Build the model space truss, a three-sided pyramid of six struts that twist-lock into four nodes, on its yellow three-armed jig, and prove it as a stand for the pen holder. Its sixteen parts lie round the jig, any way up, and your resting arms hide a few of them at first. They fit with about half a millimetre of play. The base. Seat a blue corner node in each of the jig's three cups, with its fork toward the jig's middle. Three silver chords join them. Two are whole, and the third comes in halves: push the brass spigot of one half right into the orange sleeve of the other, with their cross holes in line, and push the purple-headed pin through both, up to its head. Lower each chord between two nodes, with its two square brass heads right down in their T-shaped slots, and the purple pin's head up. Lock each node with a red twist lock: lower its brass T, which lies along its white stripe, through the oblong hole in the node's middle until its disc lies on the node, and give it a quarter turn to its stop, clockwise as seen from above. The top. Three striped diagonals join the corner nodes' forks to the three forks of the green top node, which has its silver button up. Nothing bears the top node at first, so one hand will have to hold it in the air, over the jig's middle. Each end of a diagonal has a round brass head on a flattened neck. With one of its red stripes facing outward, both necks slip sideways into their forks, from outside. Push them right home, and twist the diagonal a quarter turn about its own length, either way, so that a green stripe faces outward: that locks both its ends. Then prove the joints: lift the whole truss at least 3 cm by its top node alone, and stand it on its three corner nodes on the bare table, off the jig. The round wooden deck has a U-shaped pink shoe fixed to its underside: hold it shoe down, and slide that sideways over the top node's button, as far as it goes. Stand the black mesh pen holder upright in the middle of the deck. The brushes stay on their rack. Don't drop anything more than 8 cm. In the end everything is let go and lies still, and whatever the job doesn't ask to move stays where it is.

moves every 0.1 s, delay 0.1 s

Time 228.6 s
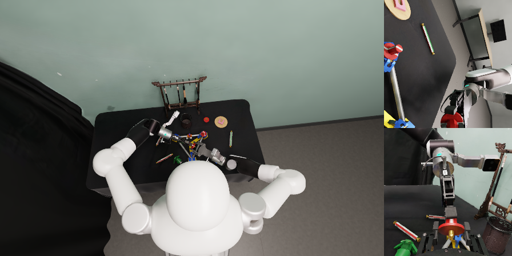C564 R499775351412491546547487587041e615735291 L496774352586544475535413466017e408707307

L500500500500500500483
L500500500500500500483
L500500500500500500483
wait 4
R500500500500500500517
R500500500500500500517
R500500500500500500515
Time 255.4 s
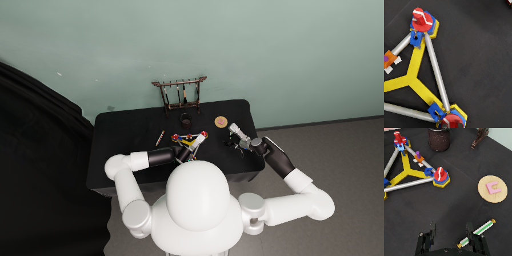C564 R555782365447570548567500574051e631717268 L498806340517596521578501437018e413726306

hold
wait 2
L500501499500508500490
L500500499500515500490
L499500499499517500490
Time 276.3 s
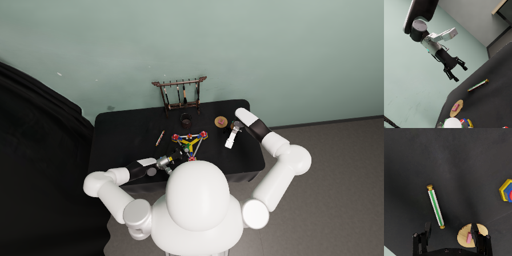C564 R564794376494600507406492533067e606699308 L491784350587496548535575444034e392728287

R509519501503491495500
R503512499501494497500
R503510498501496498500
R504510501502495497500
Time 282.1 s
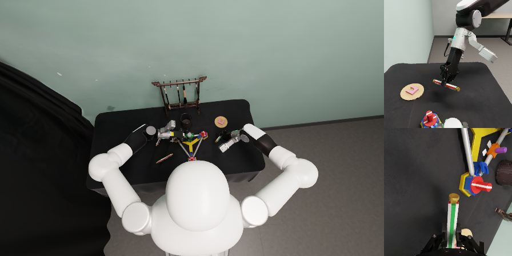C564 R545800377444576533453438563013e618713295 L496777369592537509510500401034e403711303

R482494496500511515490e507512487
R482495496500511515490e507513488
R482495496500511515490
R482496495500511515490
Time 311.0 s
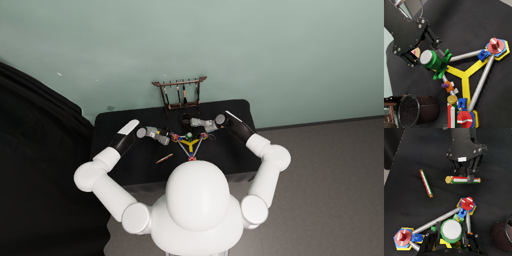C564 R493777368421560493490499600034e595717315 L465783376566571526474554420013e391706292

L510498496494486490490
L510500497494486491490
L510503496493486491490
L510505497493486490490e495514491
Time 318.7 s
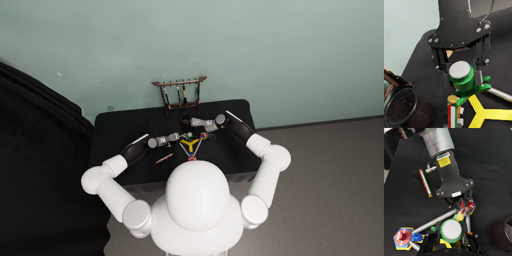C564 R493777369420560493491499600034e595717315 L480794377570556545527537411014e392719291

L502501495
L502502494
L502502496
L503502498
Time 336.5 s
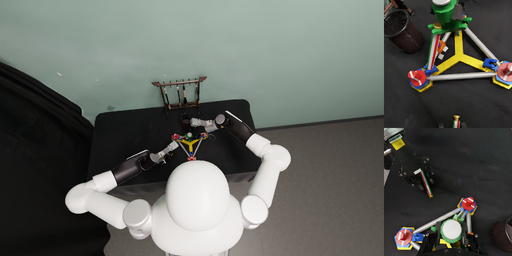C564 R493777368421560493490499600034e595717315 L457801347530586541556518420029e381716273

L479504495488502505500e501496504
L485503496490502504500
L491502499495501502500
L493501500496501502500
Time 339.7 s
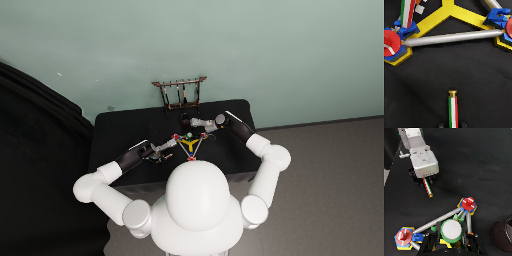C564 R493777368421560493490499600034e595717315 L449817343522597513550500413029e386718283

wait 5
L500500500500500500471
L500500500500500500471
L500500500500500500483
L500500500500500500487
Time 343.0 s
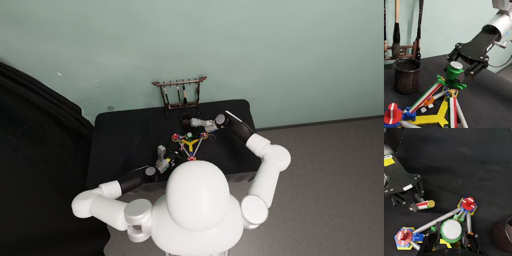C564 R493777368421560493490499600034e595717315 L483790351563524574577473443014e383731267

L513498498503497492490
L511502500502498496490e508515499
L511503502501498497490e508515500
L511503501501499497490
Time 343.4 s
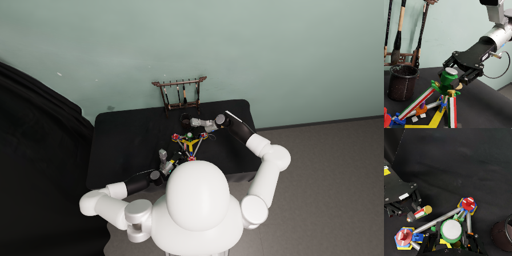C564 R493777368421560493490499600034e595717315 L488790351562516577577468445014e387738268

L509501501
L508501502501499498490
L507500502
L507501501501499498490
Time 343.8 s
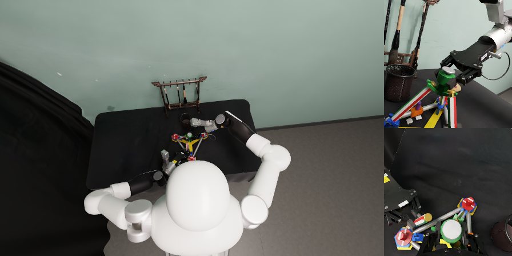C564 R493777368421560493490499600034e595717315 L491791352561514578577466445014e390742270

L507501502
L505501501
L502499501
hold
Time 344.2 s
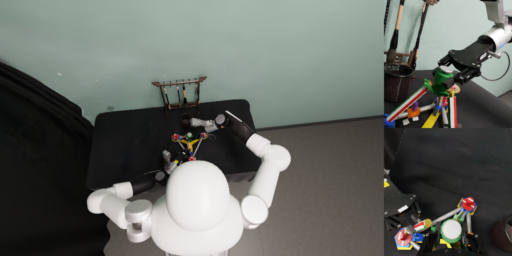C564 R493777368421560493490499600034e595717315 L493791352561513578577466446014e391744270

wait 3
R500499501499501500490
R500499502
hold
hold
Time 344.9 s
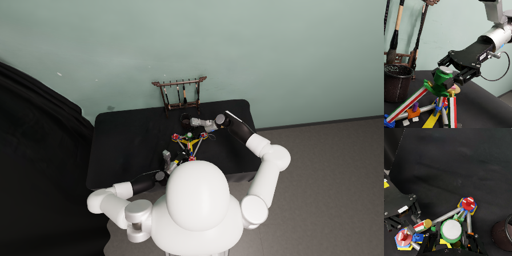C564 R493777369421560493491500600034e595717315 L493791352561512578577466446014e392744271

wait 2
L504501501
L508503502499500499490
L507502501
L505501500
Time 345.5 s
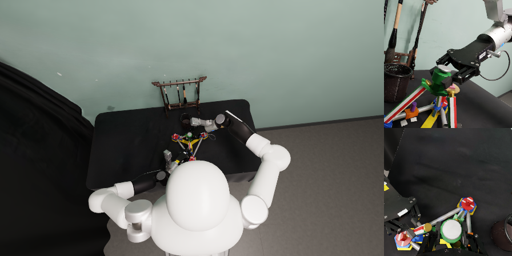C564 R493777369420560493491500600034e595717315 L495792353561512578576465446014e393745271

L504501500
L503502501
L501502502
L500502503
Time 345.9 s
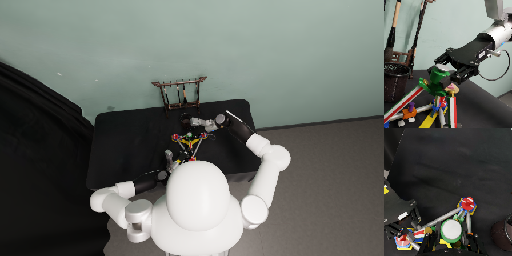C564 R493777369420560493491500600034e595717315 L496792353561513578576465446014e394746272

L499502504
L499503505
L499503506
L499503505
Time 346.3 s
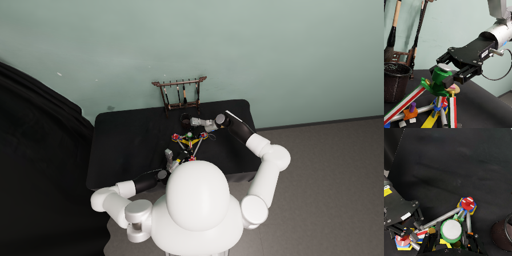C564 R493777369421560493491500600034e595717315 L496793355561512578576465446014e394746272

L500501502
hold
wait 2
L500501502
L500502504
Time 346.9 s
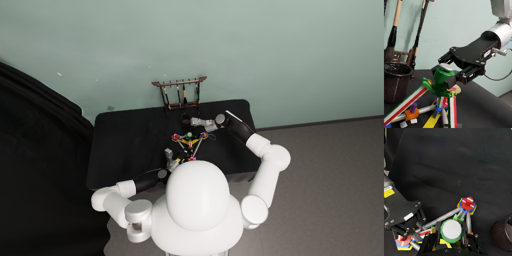C564 R493777369420560493491500600034e595717315 L496794356561513578576465446014e395746273

L499503505
L499503505
L499501503
hold
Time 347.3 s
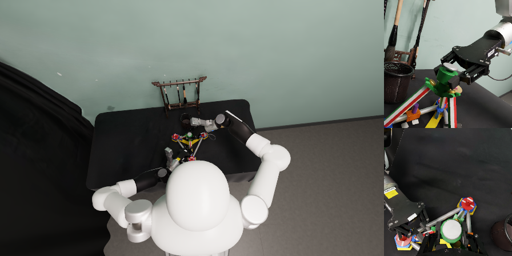C564 R493777369420560493491500600034e595717315 L496795357561512578576465446014e396747273

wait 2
L500500501500494504490
L500500501500487508490
L500500500499485508490
L500500499499485508490
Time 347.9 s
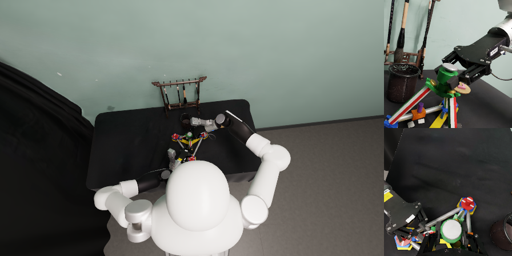C564 R493777369420560493491500600034e595717315 L496795358545519587588474460014e399750275

L500500499499485508490
L501500499499485507490
L501500499500485508490
L501500500499485508490
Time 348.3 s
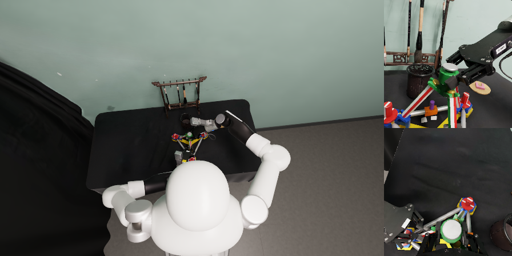C564 R493777369420560493491500600034e595717315 L495795358521524595597485482014e408757276

L501500500499485508490
L501500500500485508490e534525490
L501500500500485508490e537527484
L500501499499484507490
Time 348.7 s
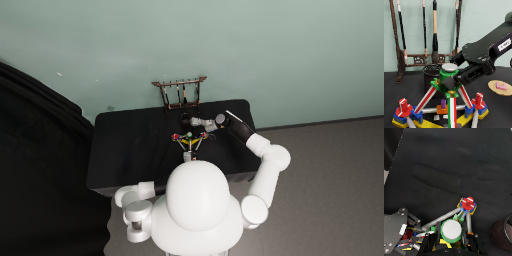C564 R493777369420560493491500600034e595717315 L495795358500526597600497501014e419763276

L501501500499491504490
Le509506494
Le502503494
hold
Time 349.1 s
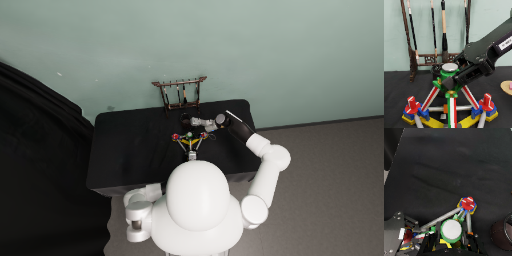C564 R493777369421560493491500600034e595717315 L495795358491527596600501509014e426768273

hold
hold
L499500500500500500521
L500500500500500500521
L500500499500500500517
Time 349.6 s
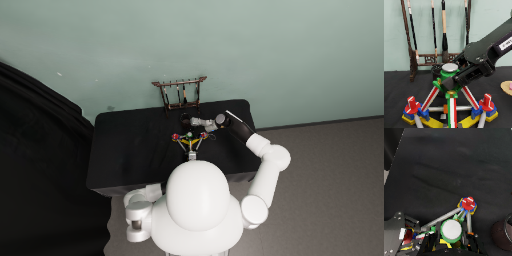C564 R493777369421560493491500600034e595717315 L495795358491527596600500509029e426768273

L500500499500500500505
hold
hold
hold
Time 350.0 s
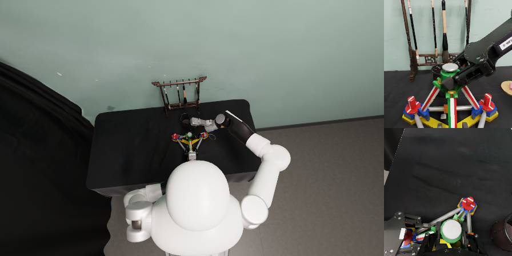C564 R493777369421560493491500600034e595717315 L495795358491527596600501509034e424767272

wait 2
L501500500501506496500
L501500500501513493500
L497501500500515493500e465491484
L496500501501515492500e467490484
L494502499500514492500
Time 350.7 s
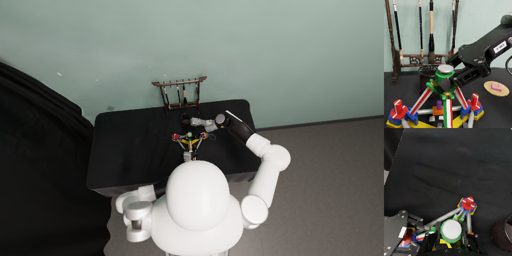C564 R493777369421560493491500600034e595717315 L497794358516524596598488487034e414764269

L494501500500514493500
L496499502501514492500
L495499503501514492500
L495500503501514492500
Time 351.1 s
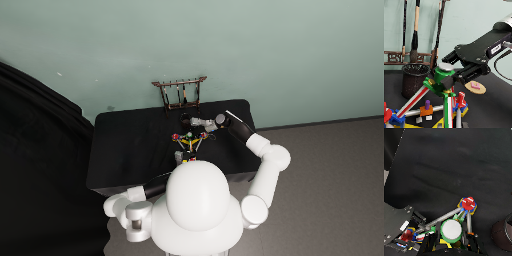C564 R493777369421560493491500600034e595717315 L497795357543520588589474462034e402757266

L494500504501514492500
L494501504501514493500
L494500504501513493500
L495500504501507496500
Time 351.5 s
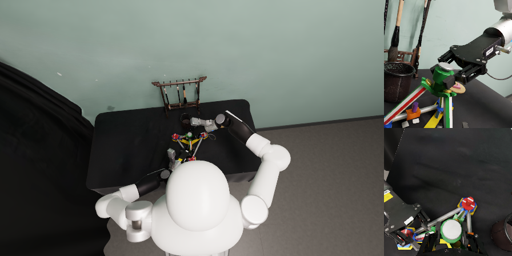C564 R493777369421560493491500600034e595717315 L497795357561513578577465446034e397753266

L495500504
L498500502
L498500502
L498500502
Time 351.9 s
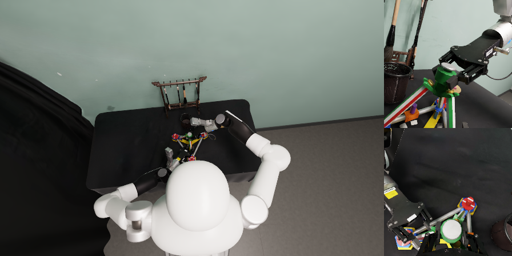C564 R493777369421560493491500600034e595717315 L496795357562512577576465445034e396752266

L499499502
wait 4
L500500500500500500466
L500500500500500500466
L500500500500500500479
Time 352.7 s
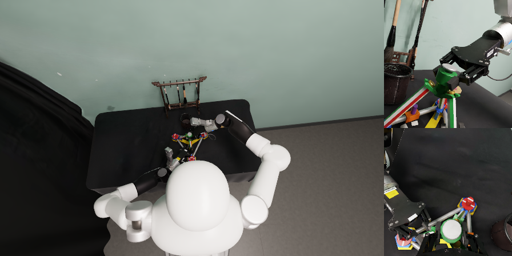C564 R493777369420560493491500600034e595717315 L496795358562512578576465445013e396752266

L500500499500500500487
L500500499500500500487
L500500500500500500487
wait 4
L500500500500493504490
L500501500500487507490
L501500499499485508490
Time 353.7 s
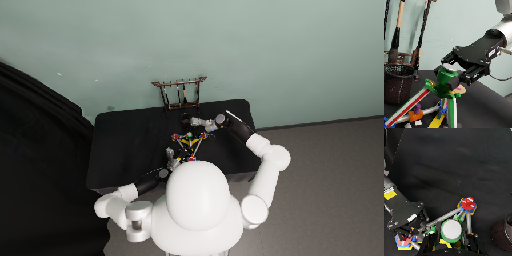C564 R493777369420560493491500600034e595717315 L496795358550516585585472455013e399754266

L501500499499485508490
L501500499499485508490
L501500499499485508490
L502500499499485507490
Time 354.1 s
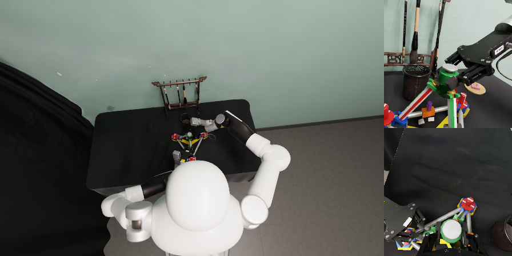C564 R493777369420560493491500600034e595717315 L495795358528523593596483476014e407760267

L502500500499485507490
L502501500499485508490
L501500500499485508490
L501500500499485508490e539521490
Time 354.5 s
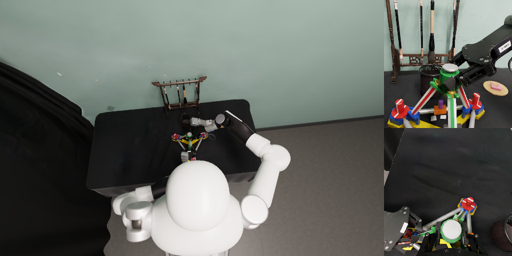C564 R493777369420560493491500600034e595717315 L495795358503526597600495498014e419767267

L502500500499485508490e543521484
L501501500499491503490
hold
hold
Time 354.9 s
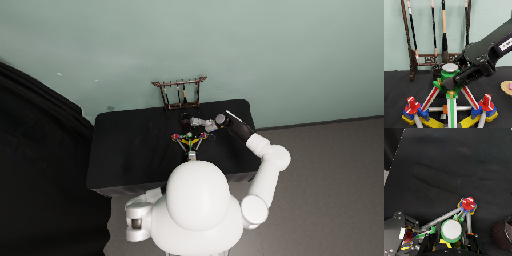C564 R493777369420560493491500600034e595717315 L495795358492527596600500508014e428771265

hold
L500500500500500500514
L500500500500500500509
L500500500500500500507
hold
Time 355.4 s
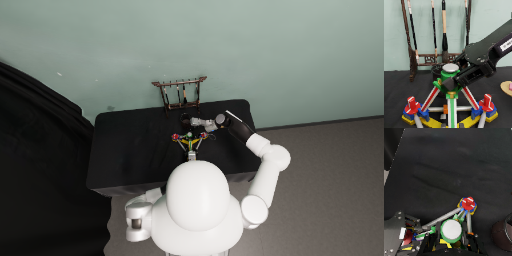C564 R493777369420560493491500600034e595717315 L495795358492527596600500508022e428771264

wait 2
L501496486
L502493472
L493495473499504503500e487503470
L482497481498507505500e474498468
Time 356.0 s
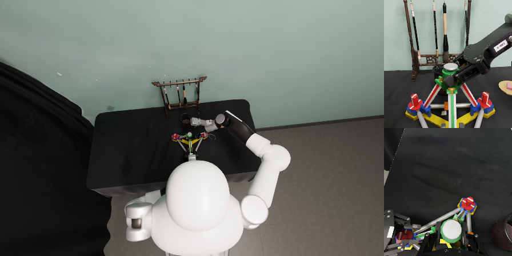C564 R493777369420560493491500600034e595717315 L494792350495526596600503504022e422770260

L467502493496507506500
L464501504497509507500
L473499506499506506500e471487491
L473498506499506506500e473485490
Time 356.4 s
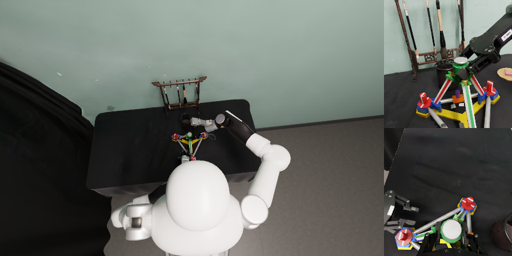C564 R493777369420560493491500600034e595717315 L483792350502529596599511495022e410766254

L469501504496508505500
L470499506497506505500
L471497506498506505500
L468498506496508506500
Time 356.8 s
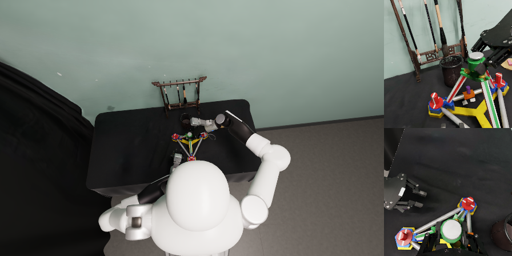C564 R493777369420560493491500600034e595717315 L473793351511536593597516483022e398757251

L470497506497506505500
L471496506497505504500
L468498505495507504500
L470496506497505505500
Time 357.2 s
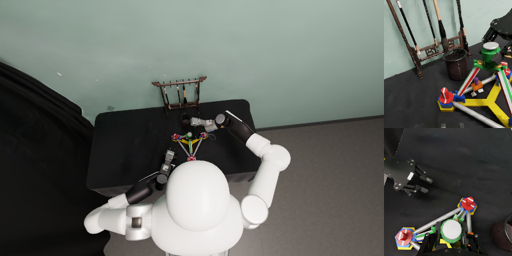C564 R493777369420560493491500600034e595717315 L461794352518543588594520471022e387745251

L470495506497504504500
L469497505495506503500
L470495506497505504500
L469496505497504504500
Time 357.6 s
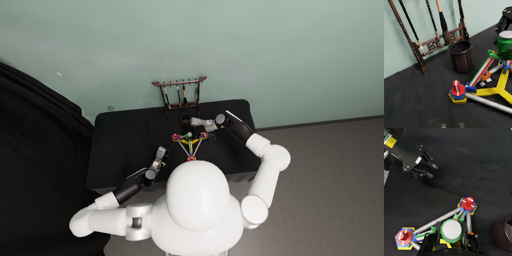C564 R493777369420560493491500600034e595717315 L448793354523550583590522462022e379729249

L466497505495505502500
L469496506496503503500
L468495506496503503500
L467495504494505501500
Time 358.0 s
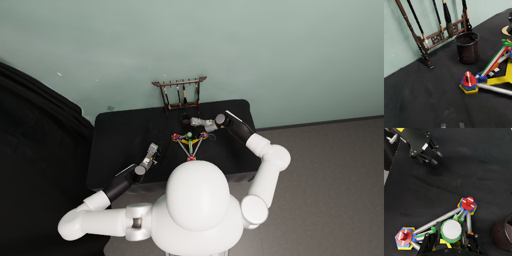C564 R493777369420560493491500600034e595717315 L436792355528557577586520454022e376718247

L468494506497503502500
L469494505497502502500
L467495503495504501500
L469493505496503501500
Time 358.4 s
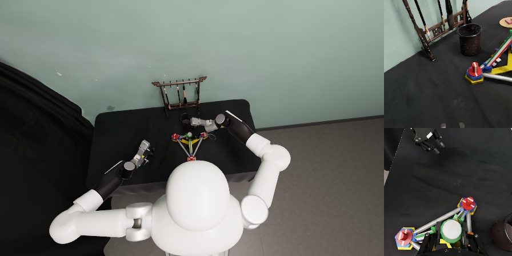C564 R493777369420560493491500600034e595717315 L424791355532563571583517447022e375710246

R500496500 L469493505496502500500
R500491500 L466493504495503500500
R500490500 L469493505497502500500
R499481500 L470492505497502499500
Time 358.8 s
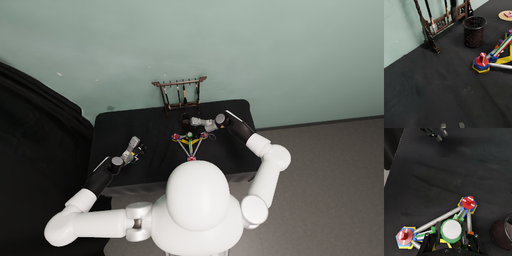C564 R494776368421561493491501600034e595716315 L413789356536567565581512442022e374706245

R498473500 L467492503496504499500
R497474502 L470492505497502500500
R491477501501502502490 L471491505497502499500
R486478498501504502490 L468490503497504497500
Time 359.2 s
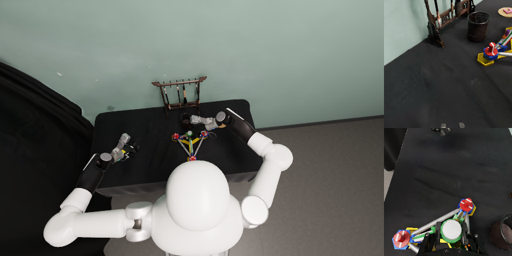C564 R492769368421561494494501600034e596714314 L401786356542570558577506437022e374707246

R487479497501503502490 L472491505498502498500
R480487496501505501490 L473492505498502498500
R471493495501509501490 L470490503497504497500
R472494492501506502490 L472490505498502498500
